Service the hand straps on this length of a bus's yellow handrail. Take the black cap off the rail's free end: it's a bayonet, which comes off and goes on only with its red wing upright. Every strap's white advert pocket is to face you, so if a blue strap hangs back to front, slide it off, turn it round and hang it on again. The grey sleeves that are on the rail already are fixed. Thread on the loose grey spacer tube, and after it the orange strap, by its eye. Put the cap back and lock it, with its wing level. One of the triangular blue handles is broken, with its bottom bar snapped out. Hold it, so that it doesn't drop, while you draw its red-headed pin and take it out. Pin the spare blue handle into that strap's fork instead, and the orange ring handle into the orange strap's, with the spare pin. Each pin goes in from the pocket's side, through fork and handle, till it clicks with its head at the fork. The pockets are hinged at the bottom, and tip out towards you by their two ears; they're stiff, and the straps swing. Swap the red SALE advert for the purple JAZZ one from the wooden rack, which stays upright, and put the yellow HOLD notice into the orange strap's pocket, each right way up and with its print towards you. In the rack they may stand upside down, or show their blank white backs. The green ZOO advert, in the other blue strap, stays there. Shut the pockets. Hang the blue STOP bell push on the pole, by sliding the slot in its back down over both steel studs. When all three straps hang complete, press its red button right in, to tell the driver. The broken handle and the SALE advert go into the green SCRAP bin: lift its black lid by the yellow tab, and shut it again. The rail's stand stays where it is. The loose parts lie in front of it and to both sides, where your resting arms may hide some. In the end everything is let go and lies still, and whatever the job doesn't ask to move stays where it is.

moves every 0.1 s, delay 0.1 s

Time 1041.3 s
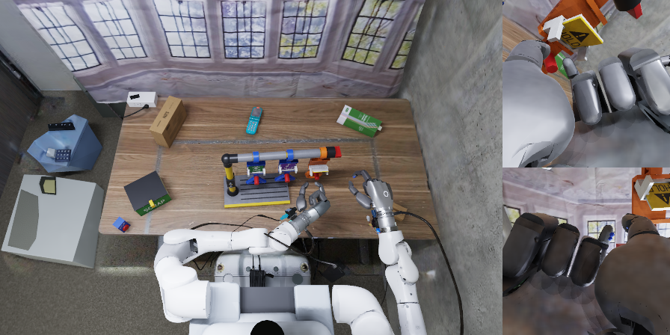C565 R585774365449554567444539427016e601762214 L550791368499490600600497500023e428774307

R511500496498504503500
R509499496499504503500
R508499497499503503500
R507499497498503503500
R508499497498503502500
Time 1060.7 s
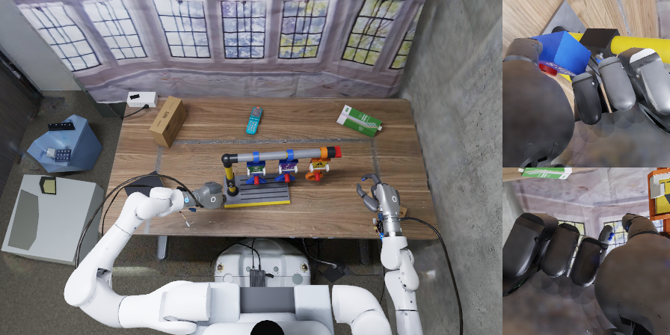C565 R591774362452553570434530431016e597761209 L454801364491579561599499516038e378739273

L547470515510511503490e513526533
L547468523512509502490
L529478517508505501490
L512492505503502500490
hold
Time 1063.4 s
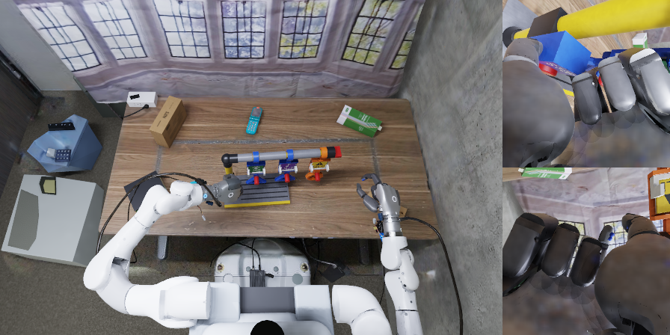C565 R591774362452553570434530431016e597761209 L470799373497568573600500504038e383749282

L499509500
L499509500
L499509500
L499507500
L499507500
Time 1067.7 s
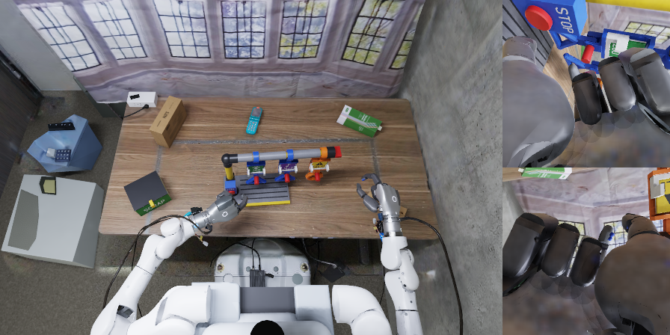C565 R591774362452553570434530431016e597761209 L475802360520555581585449514050e389762246

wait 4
L500501503
L501502506
L501504507
L501504506
L501504504
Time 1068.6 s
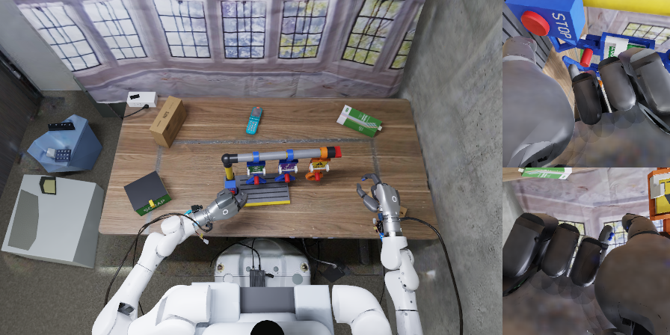C565 R591774362452553570434530431016e597761209 L475803363520555581585449514050e389763248

L501503504
L502504505
L502504506
L502505506
L501504504
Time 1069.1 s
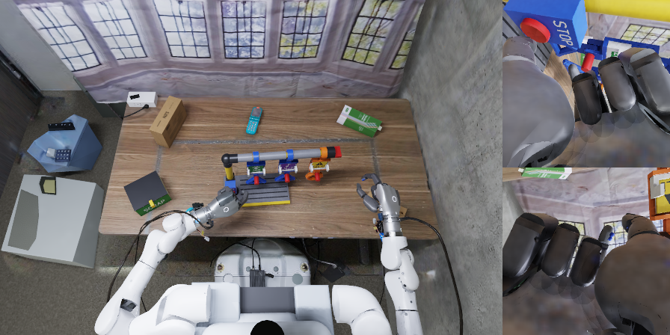C565 R591774362452553570434530431016e597761209 L476804365520555582585449514050e390764250

L501502502
L501501502
hold
L500501501
L500501501
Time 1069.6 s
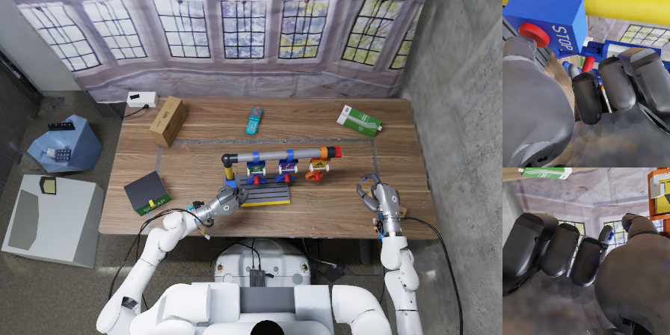C565 R591774362452553570434530431016e597761209 L476804367520554582585449514050e391765252

L500501502
hold
L500501501
L500501502
L500501502
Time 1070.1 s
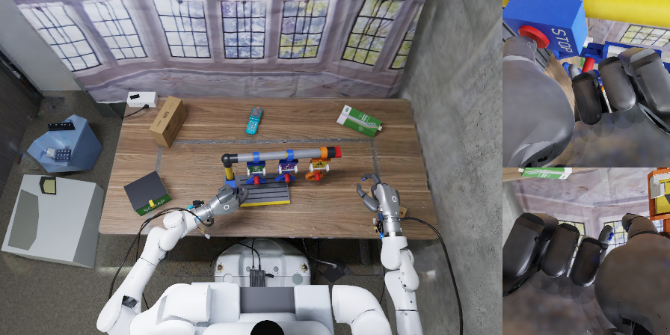C565 R591774362452553570434530431016e597761209 L476804368520554582585449514050e391765252

L500501502
hold
L500501502
L500500502
L500500502
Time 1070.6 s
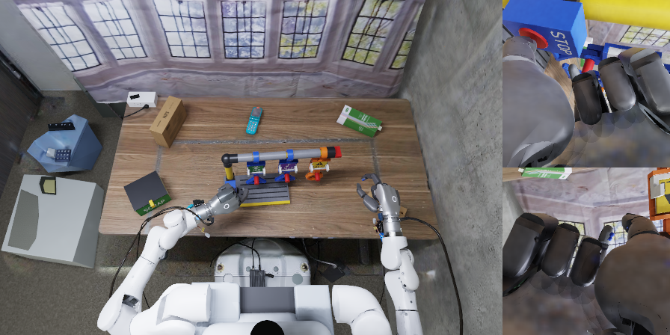C565 R591774362452553570434530431016e597761209 L476805368520555581585449514050e391765253

L500500500
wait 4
L499498491
L499496481
L496488471
L494482465
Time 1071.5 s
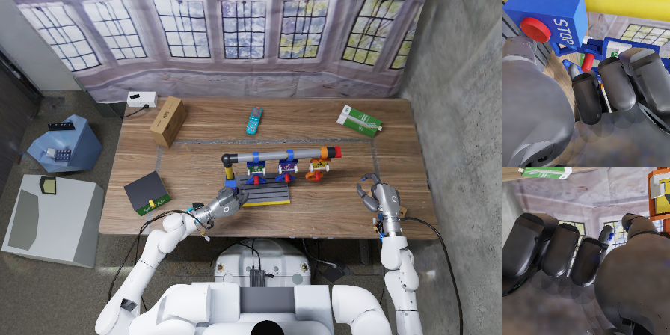C565 R591774362452553570434530431016e597761209 L476803364520555581585449514050e390763248

L492476460
L490474457
L494484473
L498495490
hold
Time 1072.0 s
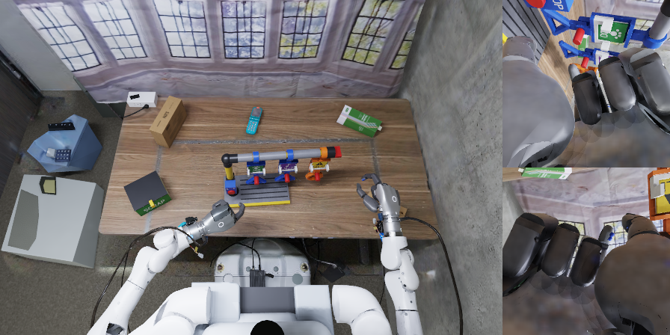C565 R591774362452553570434530431016e597761209 L472794348520555581585449514050e387753234

hold
hold
hold
hold
hold
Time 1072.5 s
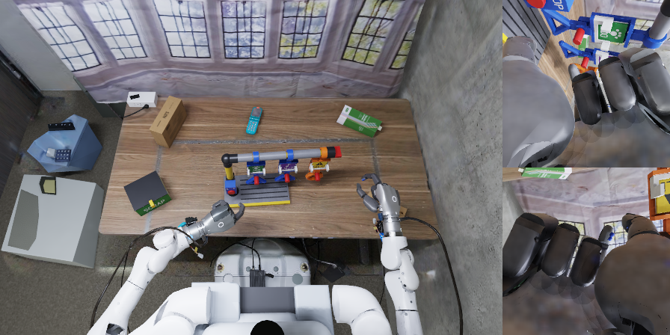C565 R591774362452553570434530431016e597761209 L472794348520555581585449514050e387753233

hold
hold
hold
hold
hold
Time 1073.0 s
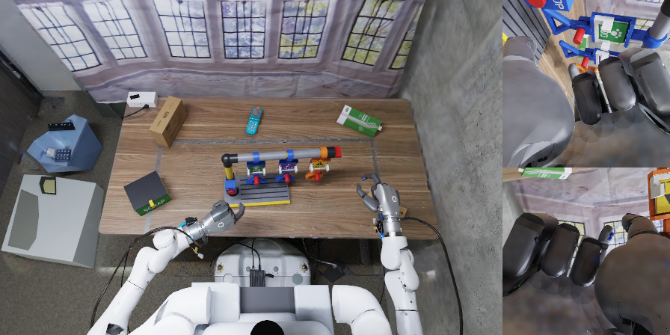C565 R591774362452553570434530431016e597761209 L472794348520555581585449514050e387753233

hold
hold
hold
hold
hold
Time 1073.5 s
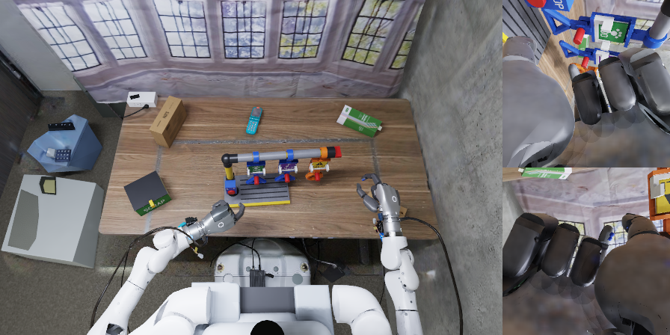C565 R591774362452553570434530431016e597761209 L472794348520555581585449514050e387753233

done
